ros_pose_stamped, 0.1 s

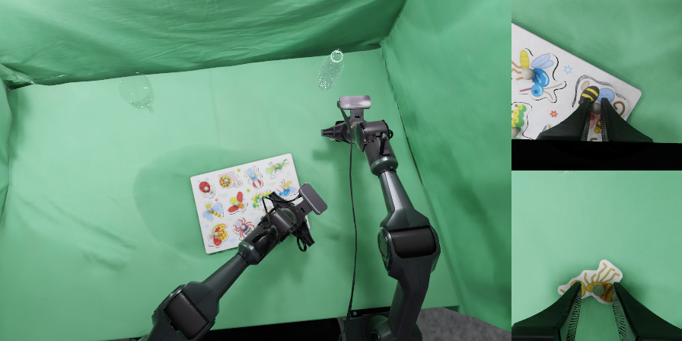R 536 -288 35, 33 -1 -94, -5 -100 -1, 27. L 308 -116 32, 11 -20 -97, -84 -54 1, 11. Camera 251 -7 1037, 19 -2 -98, -10 -100 0
right_pose: {position: {x: 0.5355, y: -0.2883, z: 0.0347}, orientation: {x: 0.985, y: -0.027, z: 0.169, w: 0.001}}
right_gripper: {position: 0.0267}
left_pose: {position: {x: 0.3083, y: -0.1162, z: 0.0319}, orientation: {x: 0.872, y: -0.475, z: 0.098, w: 0.061}}
left_gripper: {position: 0.0109}

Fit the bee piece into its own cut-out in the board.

right_pose: {position: {x: 0.5363, y: -0.2884, z: 0.0378}, orientation: {x: 0.984, y: -0.026, z: 0.175, w: 0.000}}
right_gripper: {position: 0.0275}
left_pose: {position: {x: 0.3082, y: -0.1168, z: 0.0280}, orientation: {x: 0.872, y: -0.475, z: 0.099, w: 0.062}}
left_gripper: {position: 0.0000}
